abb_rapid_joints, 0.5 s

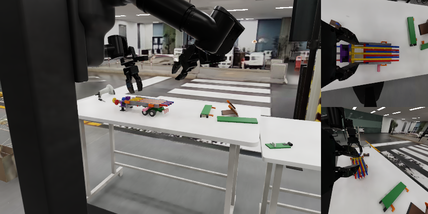R joints 2 -62 4 -107 -139 39 -28, 446 -229 245, 50 62 -60, -25 -56 -79, 28. L joints -48 19 -59 -85 -28 46 -82, 482 37 124, -3 -26 -96, -100 8 1, 74. Camera -728 -628 412, 89 37 -27, 39 -92 0
T_ROB_R: MoveAbsJ [2.4,-61.8,4.1,-107.4,-139.2,39.0,-28.3], vmax, fine, tool0;
T_ROB_R: g_MoveTo 28.2;
T_ROB_L: MoveAbsJ [-47.7,19.5,-58.6,-84.5,-27.9,45.9,-81.6], vmax, fine, tool0;
T_ROB_L: g_MoveTo 74.2;

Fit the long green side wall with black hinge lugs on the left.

T_ROB_R: MoveAbsJ [4.4,-58.5,9.2,-106.3,-92.6,29.7,-14.6], vmax, fine, tool0;
T_ROB_R: g_MoveTo 57.8;
T_ROB_L: MoveAbsJ [-49.0,20.8,-59.5,-86.8,-26.6,47.7,-82.2], vmax, fine, tool0;
T_ROB_L: g_MoveTo 74.1;
